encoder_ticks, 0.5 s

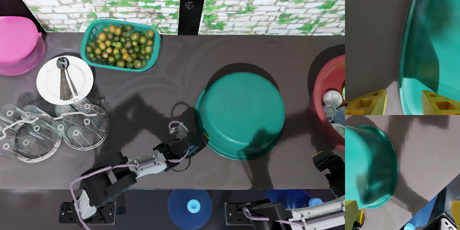R joints -76 69 76 -88 -30 -19, 131 -481 244, 53 0 -85, -69 -59 -43, 93. L joints -59 119 64 11 -3 -92, 274 -122 24, 43 -58 -69, 38 -58 73, 34. Camera 26 -8 1084, 32 0 -95, 0 -100 0
1186,2839,2910,1052,1701,1832,93,1379,3397,2771,2179,2009,1004,34

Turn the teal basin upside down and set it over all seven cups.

1185,2839,2910,1052,1701,1832,94,1379,3243,2656,2145,2010,958,41
